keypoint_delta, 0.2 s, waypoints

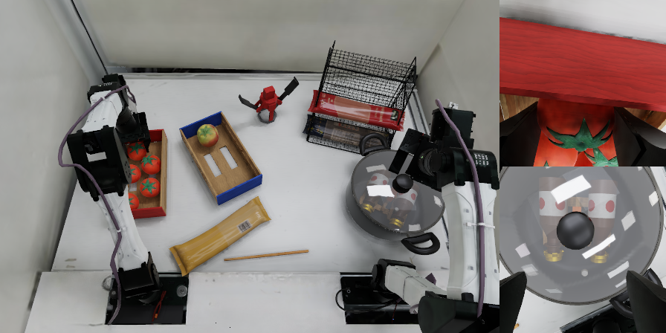R 402 712 380, 28 82 50, 88 -1 -47, 87. L -351 912 573, -3 99 10, 96 0 28, 58. Camera 951, 1 87 49, 100 -1 0

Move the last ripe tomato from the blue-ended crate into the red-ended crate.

R500501498495498504503500500 L501503496513500499488500492
